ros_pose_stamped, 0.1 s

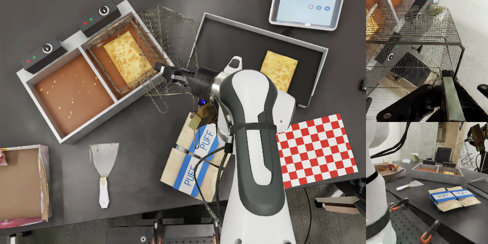R 684 91 395, 42 86 -30, -27 43 86, 5. Camera 451 -1 1072, 13 5 -99, 1 -100 -5
pose: {position: {x: 0.6844, y: 0.0914, z: 0.3953}, orientation: {x: 0.002, y: 0.806, z: 0.533, w: 0.258}}
gripper: {position: 0.0045}

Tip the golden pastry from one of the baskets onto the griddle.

pose: {position: {x: 0.6732, y: 0.1241, z: 0.3848}, orientation: {x: -0.034, y: 0.839, z: 0.477, w: 0.260}}
gripper: {position: 0.0005}
